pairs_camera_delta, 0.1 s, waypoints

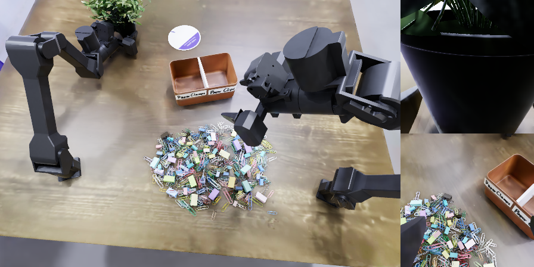R 76 -73 459, -66 -10 74, 48 -82 32, 86. L -294 -411 858, 45 -78 44, 89 42 -18, 86. Camera 678, 0 -37 -93

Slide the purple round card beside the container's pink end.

L: position x=-9 y=+15 z=-11 rotation rx=+0.7 ry=+0.4 rz=+0.2 grip=-1
